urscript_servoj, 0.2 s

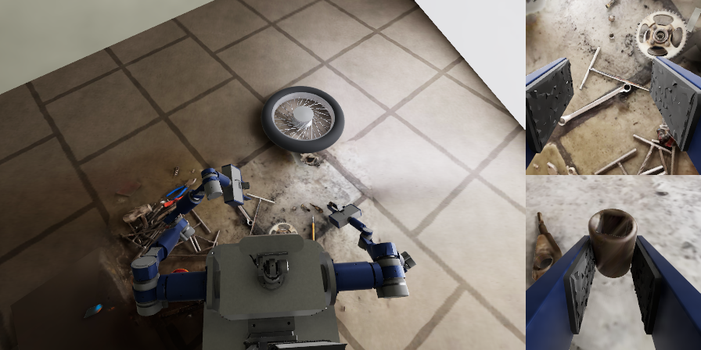R joints -89 59 66 -51 139 24 -117, 495 -407 42, 72 34 -60, 43 -90 0, 23. L joints -132 -94 140 -113 -38 110 13, 414 69 451, 17 -41 -90, -99 -6 -16, 52. Camera -140 31 1600, 49 -3 -87, -6 -100 0
servoj([-1.5600, 1.0301, 1.1542, -0.8909, 2.4202, 0.4103, -2.0422]) # right
rq_move(185) # right
servoj([-2.2984, -1.6459, 2.4484, -1.9672, -0.6688, 1.9222, 0.2341]) # left
rq_move(102) # left

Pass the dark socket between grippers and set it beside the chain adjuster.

servoj([-1.5467, 1.0602, 1.1762, -0.8334, 2.4255, 0.4417, -2.0856]) # right
rq_move(255) # right
servoj([-2.3065, -1.6469, 2.4412, -1.9622, -0.6761, 1.9255, 0.2369]) # left
rq_move(101) # left
